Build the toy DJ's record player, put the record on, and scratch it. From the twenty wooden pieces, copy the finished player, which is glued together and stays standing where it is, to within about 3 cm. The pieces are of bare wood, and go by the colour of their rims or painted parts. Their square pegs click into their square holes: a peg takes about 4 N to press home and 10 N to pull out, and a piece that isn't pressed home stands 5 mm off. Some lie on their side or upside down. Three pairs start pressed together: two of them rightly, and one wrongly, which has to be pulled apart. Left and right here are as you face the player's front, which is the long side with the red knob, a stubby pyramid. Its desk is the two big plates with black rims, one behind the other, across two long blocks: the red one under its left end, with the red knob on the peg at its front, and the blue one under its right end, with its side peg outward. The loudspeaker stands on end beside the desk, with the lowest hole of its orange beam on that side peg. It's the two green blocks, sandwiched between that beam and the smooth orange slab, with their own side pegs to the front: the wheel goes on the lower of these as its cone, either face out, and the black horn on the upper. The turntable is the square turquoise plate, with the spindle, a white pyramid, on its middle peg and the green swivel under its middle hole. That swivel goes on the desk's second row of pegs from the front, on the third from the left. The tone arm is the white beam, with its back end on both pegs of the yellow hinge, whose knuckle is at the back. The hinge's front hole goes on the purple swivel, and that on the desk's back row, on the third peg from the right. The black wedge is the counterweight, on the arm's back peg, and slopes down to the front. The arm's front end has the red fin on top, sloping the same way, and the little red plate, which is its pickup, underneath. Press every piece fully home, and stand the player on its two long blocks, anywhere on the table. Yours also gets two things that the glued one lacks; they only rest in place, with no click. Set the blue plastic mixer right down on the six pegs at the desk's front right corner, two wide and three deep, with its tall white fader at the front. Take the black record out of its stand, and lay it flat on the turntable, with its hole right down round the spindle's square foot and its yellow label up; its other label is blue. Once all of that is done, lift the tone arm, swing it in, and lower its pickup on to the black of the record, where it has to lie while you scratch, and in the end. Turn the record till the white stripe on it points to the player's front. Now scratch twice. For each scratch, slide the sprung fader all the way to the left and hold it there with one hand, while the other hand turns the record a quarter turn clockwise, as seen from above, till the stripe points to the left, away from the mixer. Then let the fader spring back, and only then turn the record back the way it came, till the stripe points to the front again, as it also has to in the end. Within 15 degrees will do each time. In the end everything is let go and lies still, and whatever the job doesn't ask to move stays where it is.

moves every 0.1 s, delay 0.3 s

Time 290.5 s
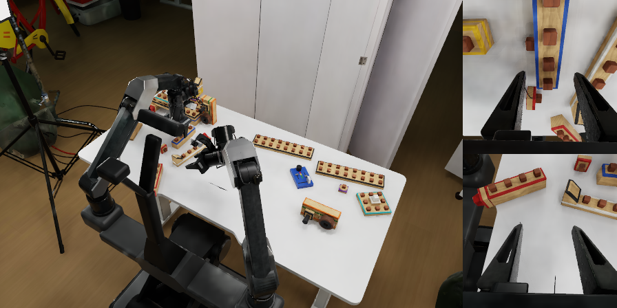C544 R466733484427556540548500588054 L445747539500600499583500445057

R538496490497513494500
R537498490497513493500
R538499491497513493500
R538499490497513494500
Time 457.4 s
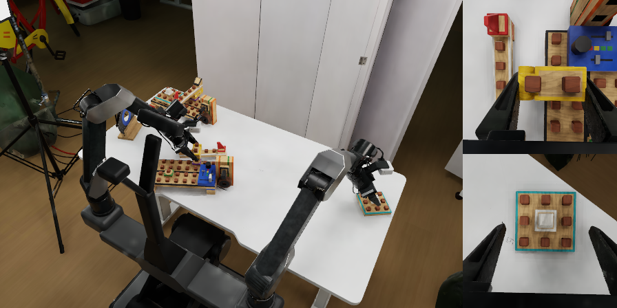C544 R624743455564577506508501400093 L468737500565576497495500400063

L500503501
L499503500
L499504500500500501490
L498504500
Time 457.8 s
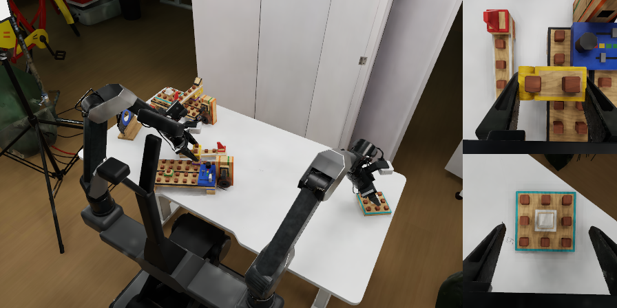C544 R624743455564577506508501400093 L468739500564577496494500400063

L498503499
L499502499
hold
hold
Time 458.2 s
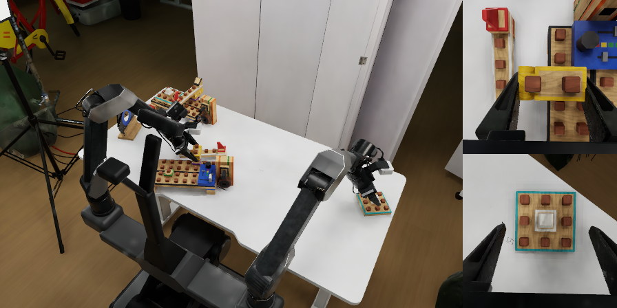C544 R624743455564577506508501400093 L468739500564576497494500400063

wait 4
L498504499499500502490
L497507499
L496509498499500503490
L496509497499500503490
L495511497498500504490
L493513497498499504490
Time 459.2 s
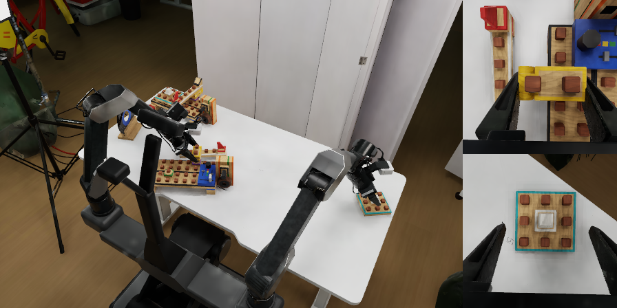C544 R624743455564577506508501400093 L468740500564577496494500400063

L492514496498499505490
L490515496497500506490
L489517495497500507490
L487518493496499508490
